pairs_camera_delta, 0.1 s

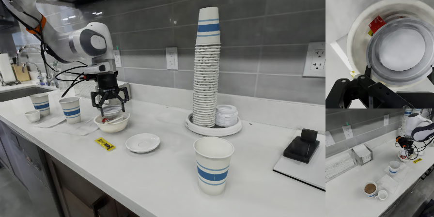R -207 22 747, 12 97 21, 89 -20 41, 83. Camera 337, -5 -94 -34

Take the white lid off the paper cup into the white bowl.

position x=+1 y=+14 z=+4 rotation rx=+0.1 ry=+0.1 rz=+0.1 grip=-35
